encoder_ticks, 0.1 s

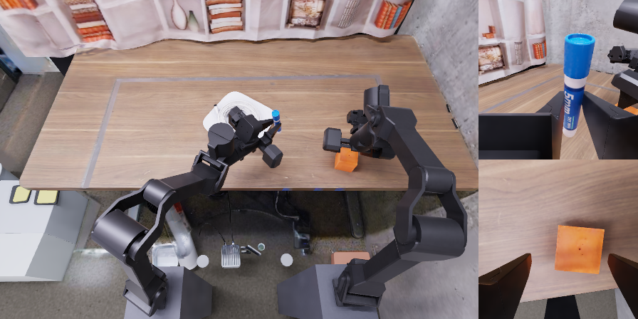R joints -8 100 77 -51 0 2, 375 -304 92, 27 -4 -96, -18 -98 -1, 71. L joints -32 104 52 50 20 2, 401 -71 196, 61 -79 -3, -79 -61 -1, 13. Camera -23 29 775, 48 -1 -88, -1 -100 0
1959,3186,2922,1466,2052,2074,71,1682,3230,2636,2620,2280,2067,13

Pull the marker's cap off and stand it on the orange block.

2002,3191,2987,1422,2026,1977,72,1682,3230,2636,2620,2280,2067,0
